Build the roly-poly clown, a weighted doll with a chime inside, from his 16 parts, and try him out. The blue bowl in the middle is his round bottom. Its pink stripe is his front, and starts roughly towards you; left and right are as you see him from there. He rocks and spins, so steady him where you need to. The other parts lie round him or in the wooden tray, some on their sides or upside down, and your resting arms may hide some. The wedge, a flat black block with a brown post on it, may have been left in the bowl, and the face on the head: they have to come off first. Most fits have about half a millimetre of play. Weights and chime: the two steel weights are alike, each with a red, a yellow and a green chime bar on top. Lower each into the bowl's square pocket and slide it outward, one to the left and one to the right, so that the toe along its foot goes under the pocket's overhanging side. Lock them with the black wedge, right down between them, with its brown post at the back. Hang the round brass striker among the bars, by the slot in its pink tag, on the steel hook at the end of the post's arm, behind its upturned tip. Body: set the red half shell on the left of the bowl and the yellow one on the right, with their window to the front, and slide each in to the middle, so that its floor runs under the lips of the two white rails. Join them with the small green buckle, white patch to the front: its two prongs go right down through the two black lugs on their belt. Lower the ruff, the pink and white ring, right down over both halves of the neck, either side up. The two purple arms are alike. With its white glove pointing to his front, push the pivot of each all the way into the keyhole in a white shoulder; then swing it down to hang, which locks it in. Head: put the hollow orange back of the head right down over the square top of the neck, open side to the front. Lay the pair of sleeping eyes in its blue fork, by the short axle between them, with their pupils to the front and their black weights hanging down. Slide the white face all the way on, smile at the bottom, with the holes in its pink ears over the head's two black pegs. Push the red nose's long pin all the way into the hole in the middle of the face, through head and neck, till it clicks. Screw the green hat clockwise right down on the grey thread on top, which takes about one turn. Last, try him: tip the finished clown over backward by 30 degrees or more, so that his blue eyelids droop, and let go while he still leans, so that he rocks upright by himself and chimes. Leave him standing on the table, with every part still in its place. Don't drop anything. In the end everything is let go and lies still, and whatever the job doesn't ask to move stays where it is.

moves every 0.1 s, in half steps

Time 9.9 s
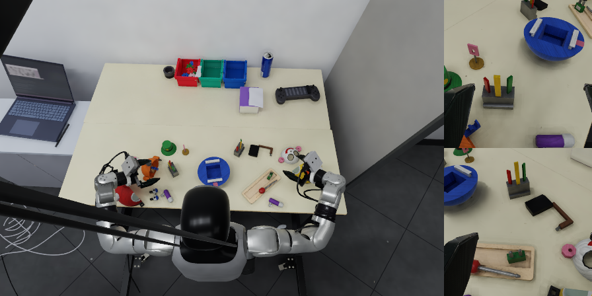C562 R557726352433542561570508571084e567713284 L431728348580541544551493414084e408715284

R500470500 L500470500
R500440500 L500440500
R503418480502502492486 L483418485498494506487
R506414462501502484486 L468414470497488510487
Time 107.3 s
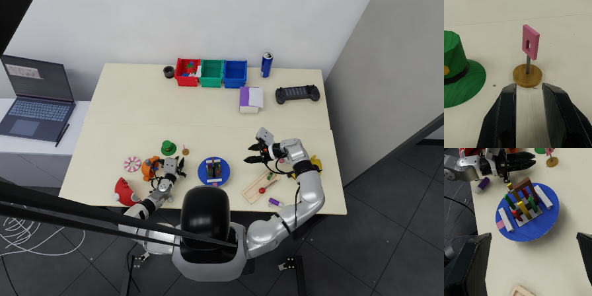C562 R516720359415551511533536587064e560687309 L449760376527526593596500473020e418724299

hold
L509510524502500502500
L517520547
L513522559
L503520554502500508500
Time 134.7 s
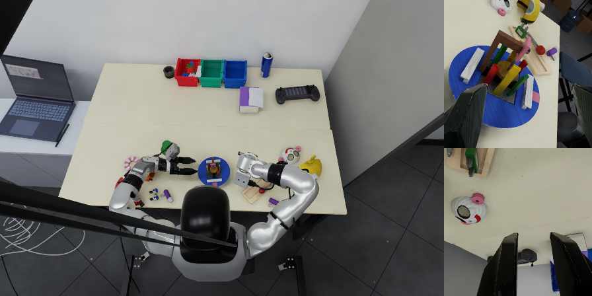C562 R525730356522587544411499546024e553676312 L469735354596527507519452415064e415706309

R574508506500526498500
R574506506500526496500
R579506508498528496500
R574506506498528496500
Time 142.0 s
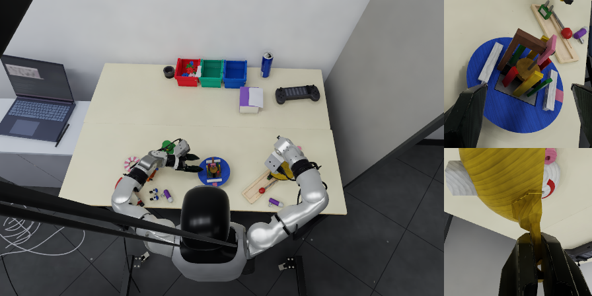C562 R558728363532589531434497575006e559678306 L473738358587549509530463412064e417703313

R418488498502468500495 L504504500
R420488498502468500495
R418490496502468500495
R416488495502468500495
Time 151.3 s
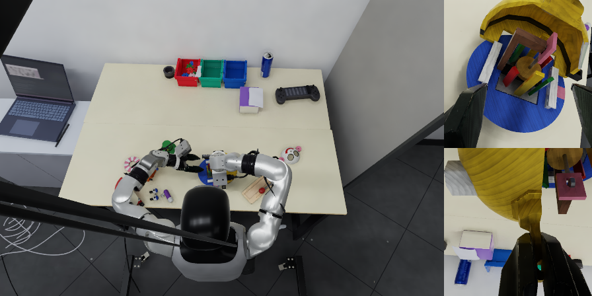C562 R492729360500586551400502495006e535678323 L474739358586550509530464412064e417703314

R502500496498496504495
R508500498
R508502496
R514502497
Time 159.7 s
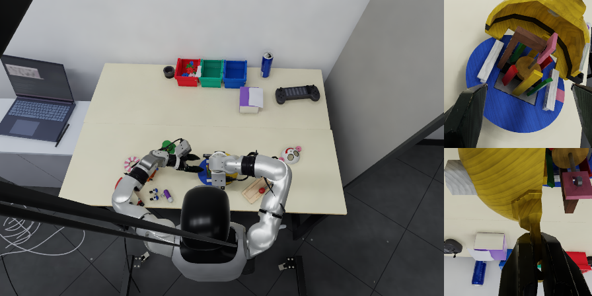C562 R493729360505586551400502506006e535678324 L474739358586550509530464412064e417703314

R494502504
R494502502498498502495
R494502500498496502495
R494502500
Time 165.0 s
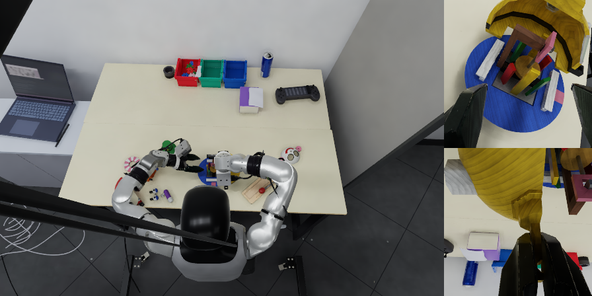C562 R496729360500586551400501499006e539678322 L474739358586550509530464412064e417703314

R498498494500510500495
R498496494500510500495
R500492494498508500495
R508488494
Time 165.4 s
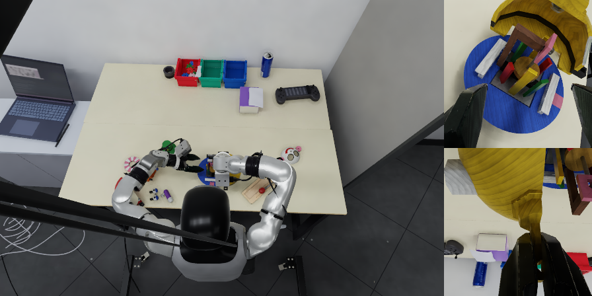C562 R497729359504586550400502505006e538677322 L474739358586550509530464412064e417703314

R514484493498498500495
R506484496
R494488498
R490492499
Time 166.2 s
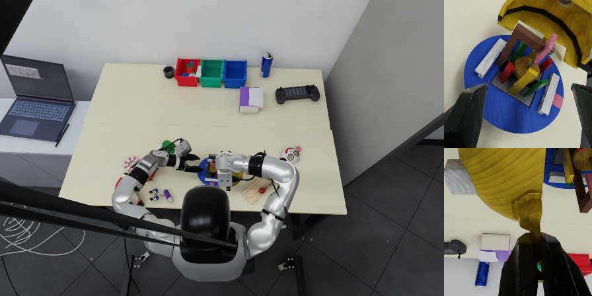C562 R499727359505587550400503504006e540676321 L474739358586550509530464412064e417703314

R494496500
R496498500
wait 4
R498488500500508500495
R494474500500516500495
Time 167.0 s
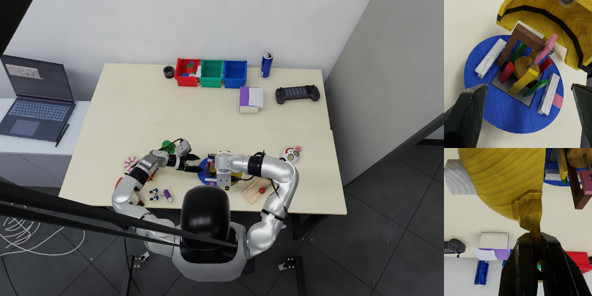C562 R497725359505586550400502506006e539676321 L474739358586550509530464412065e417703314

R496484498500518500495
R502502496500516500495
R504514494502514500495
R504520492500512498495
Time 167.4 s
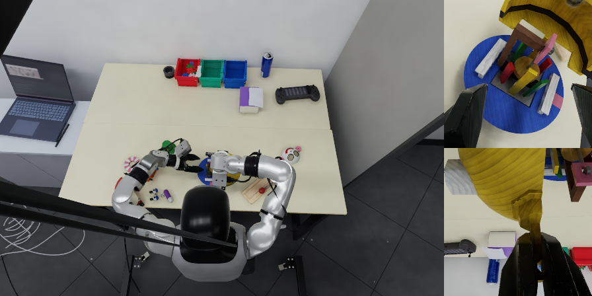C562 R496725358508586550401501515006e537675322 L474739358586550509530464412065e417703314

R506518496500510498495e488492501
R508512500500506498495e492488498
R508508500
R508510498
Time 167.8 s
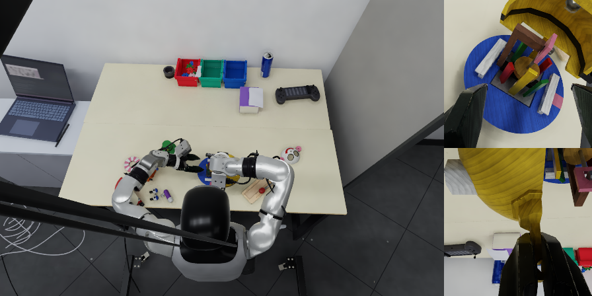C562 R497726357510586550402501518006e535674322 L474739358586550509530464412065e417703314

R506506500
R504504500
R504502502
hold
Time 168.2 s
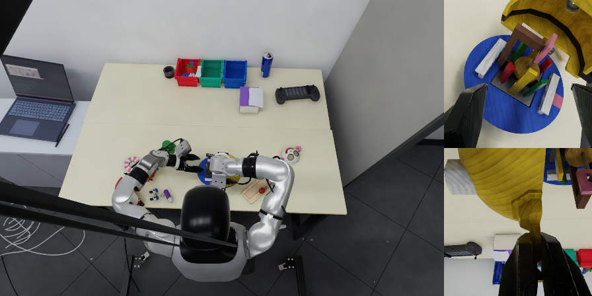C562 R497726357511586550402502518006e535674322 L474739358586550509530464412065e417703314

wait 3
R496504502
R492506502502502500495
R492506502
R492508504
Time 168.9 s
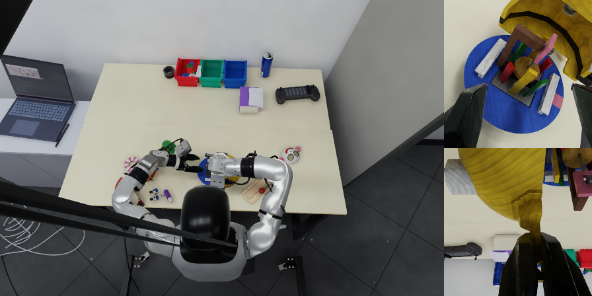C562 R496727357511586550402502519006e534674322 L474739358586550509530464412065e417703314

R490508507
R492508504
R494508504502500502495
R498506504
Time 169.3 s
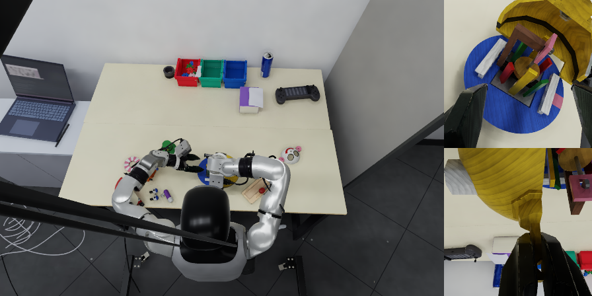C562 R495729358511586550402502519006e533675323 L474739358586550509530464412065e417703314

R498502502e494492498
Re494490498
hold
R498504498
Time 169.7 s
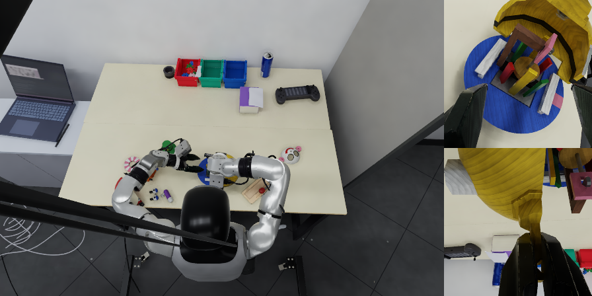C562 R495729358511586551402501519006e533674323 L474739358586550509530464412065e417703314

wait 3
R498500500
R498500498
hold
hold
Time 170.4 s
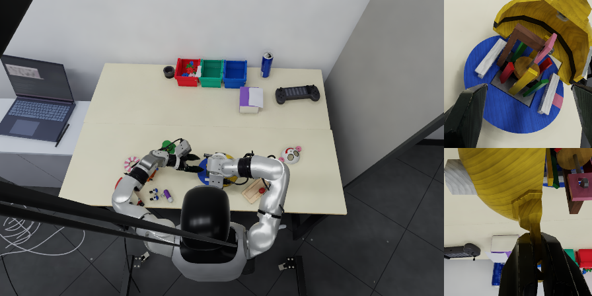C562 R495729358511585551402501519006e532674323 L474739358586550509530464412065e417703314

hold
hold
R498500500
R498502500
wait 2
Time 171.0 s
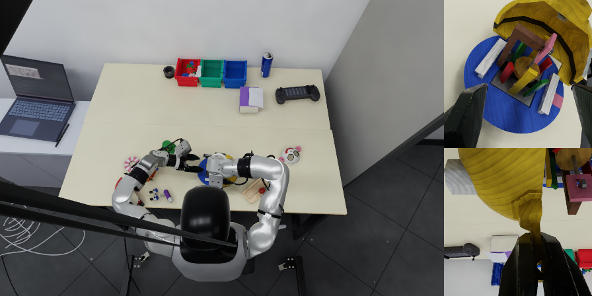C562 R494729358511585551402501519006e532674323 L474739358586550509530464412065e417703314

R496502502
R494500502
R492500502
R492500502
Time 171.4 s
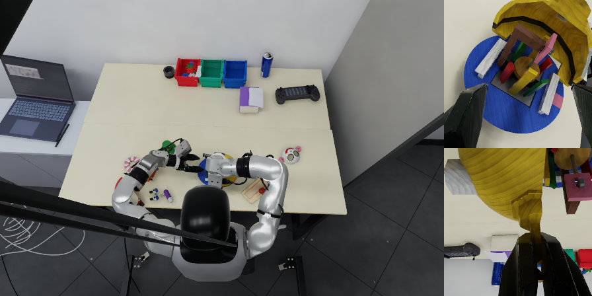C562 R494729359512585551402502519006e531674323 L474739358586550509530464412065e417703314

R492500504
R492500506
R494500506
R496502504
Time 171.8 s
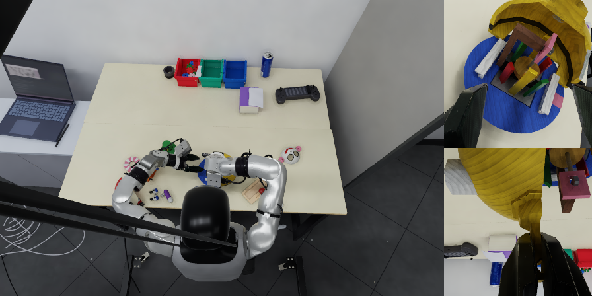C562 R493729359511585551402502518006e530674323 L474739358586550509530464412065e417703314

R496500504500498502495
R496500502
R496502502500496502495
R496502502
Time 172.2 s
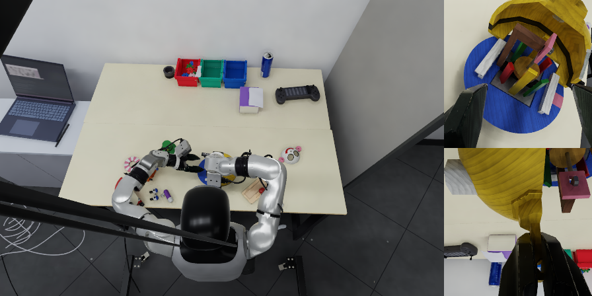C562 R493729359511586551402502518006e530674323 L474739358586550509530464412065e417703314

R496502502500494502495
R496502500500494502495
R494502500500494502495
R494502500500494502495
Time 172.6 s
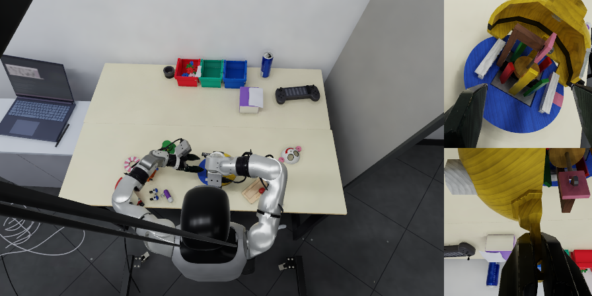C562 R493729360510586551401502516006e531674323 L474739358586550509530464412065e417703314

R494502500500494502495
R492502500500494502495
R490502499500492502495
R488502499500492502495
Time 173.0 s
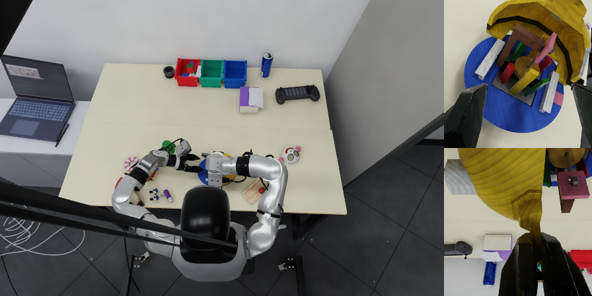C562 R493729360509585551401502514006e531674323 L474739358586550509530464412065e417703314

R484502497500492502495
R478500497500494504495
R480500497500494504495
R484500497500496504495
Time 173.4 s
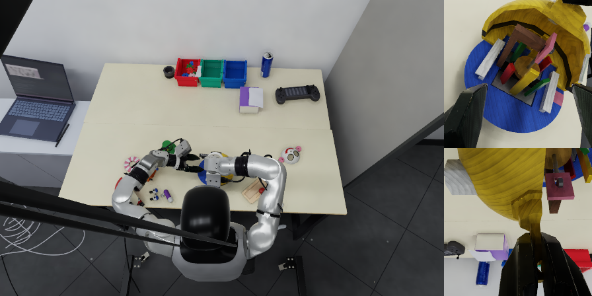C562 R490729360506585552401500511006e530674323 L474739358586550509530464412065e417703314

R498502498
hold
hold
R500500498498498500495
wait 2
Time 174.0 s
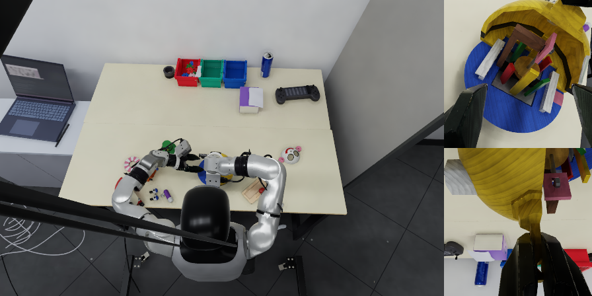C562 R490729360505585552401500510006e530674323 L474739358586550509530464412065e417703314

R500500500500496500495
hold
hold
R498500500500496500495
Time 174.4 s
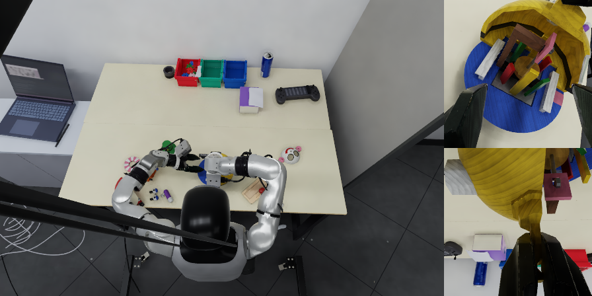C562 R490729360504585552400500509006e530674323 L474739358586550509530464412065e417703314

hold
R498500500500494500495
hold
R494500500
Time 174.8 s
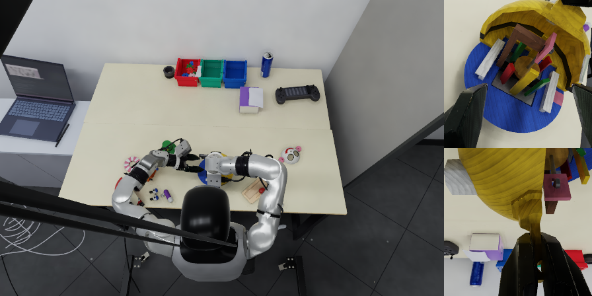C562 R489729360503585552400500507006e530674323 L474739358586550509530464412065e417703314

R492500502500496500495
R488500503
R484500501
R484500501
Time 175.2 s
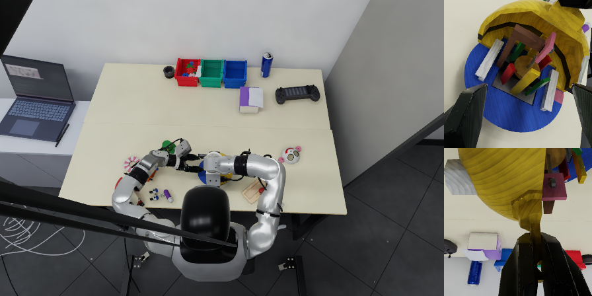C562 R489729360504585552400501506006e529675324 L474739358586550509530464412065e417703314

R480500501
R476498501
R478498501500498506495
R482498501500500508495
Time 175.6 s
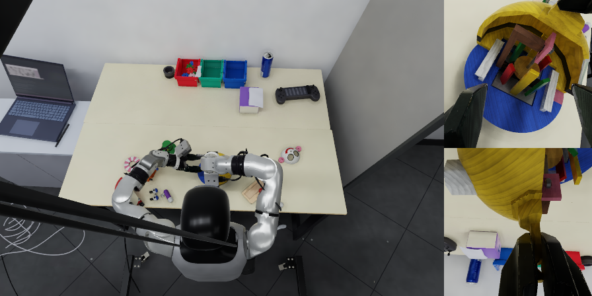C562 R487729360505585552400503505006e527675324 L474739358586550509530464412065e417703314

R484500501500498508495
R486500501500500506495
R494500502
hold
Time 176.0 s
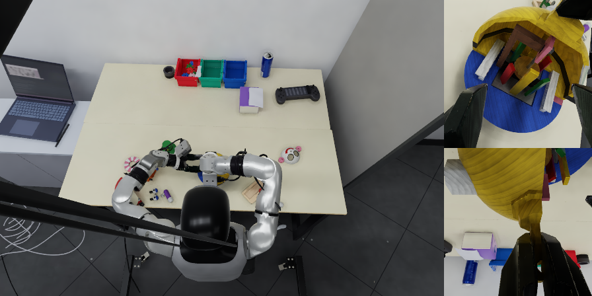C562 R485729360503585552400501505006e527675324 L474739358586550509530464412065e417703314

hold
hold
hold
R500500500500500500514
R500500500500498498513
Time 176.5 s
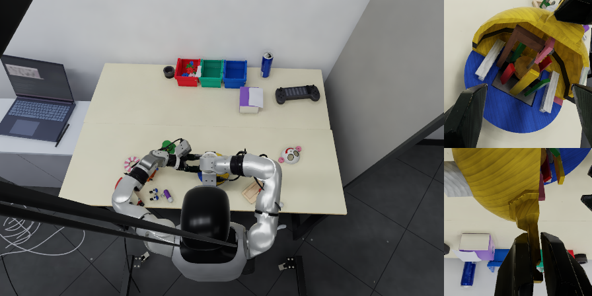C562 R484729360501586552400499504014e527675324 L474739358586550509530464412065e417703314

R508500500500500496509
R510498501
R510480491
R507462480
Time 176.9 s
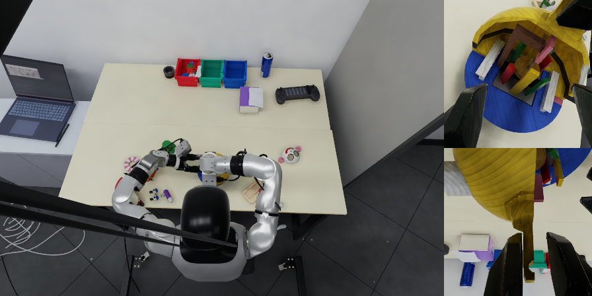C562 R484728359501586551400499503018e527674324 L474739358586550509530464412065e417703314

R504448470
R502446470
R505464480
R503482490
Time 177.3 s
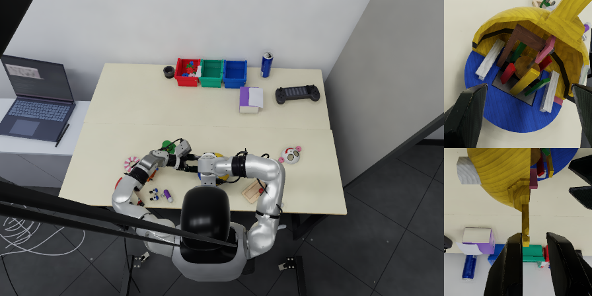C562 R484721355501586551400500503018e528670322 L474739358586550509530464412065e417703314

R506492498
R506492502
R506492502
R506492502
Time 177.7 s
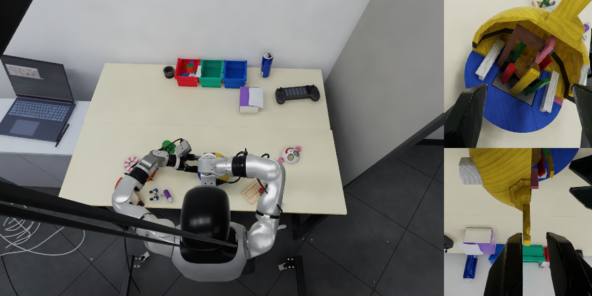C562 R484720354502586551400500504018e528670322 L474739358586550509530464412065e417703314

R504496502
hold
hold
hold
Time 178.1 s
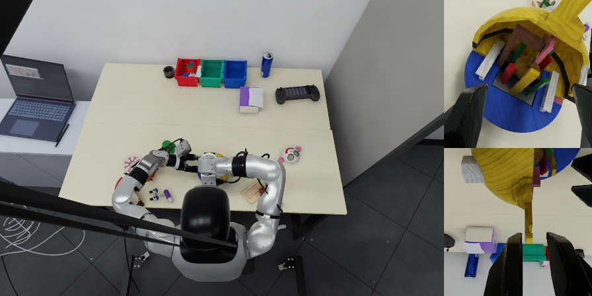C562 R485720354502586552400500504018e528670321 L474739358586550509530464412065e417702313

L477482485500496506480
L454462470501492512480
L444452461501490514489
L448456459501492514500
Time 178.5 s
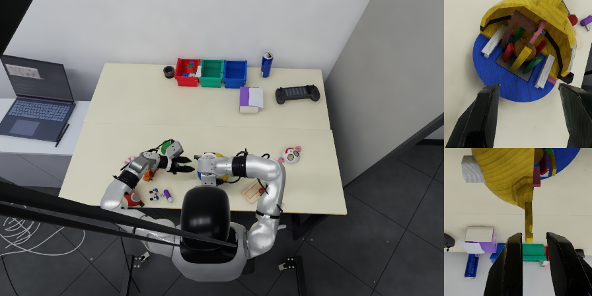C562 R485720354502586552400500504018e528670321 L464733354580558515538469413045e412696306

L448462461501492512500
L442470465499492514500
L438476467499492514500
L434482470499492516500
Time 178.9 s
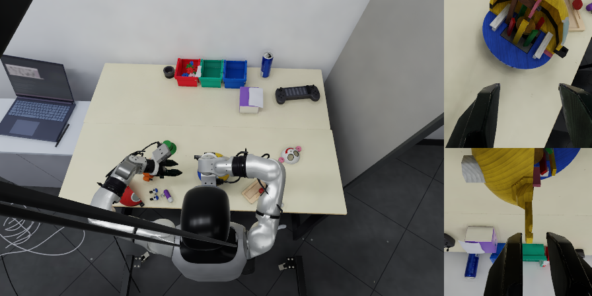C562 R485720355502586552400500504018e528670321 L453727348573565520546474415045e408688297

L428488474499492516500
L425494476499494518500
L421498478499492518500
L419502480499492518500
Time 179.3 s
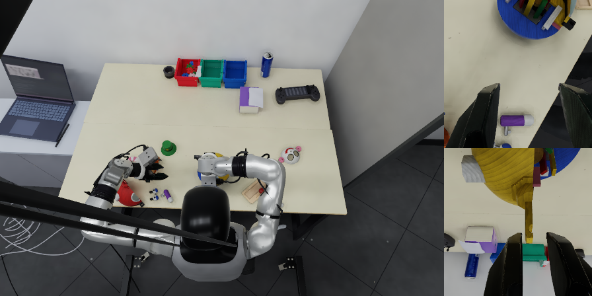C562 R485720355502586552400500504018e528670321 L440724344565572523552479417045e407682289

L417506478499492518500
L415506481499492520500
L413508481497492520500
L413512479497492520500
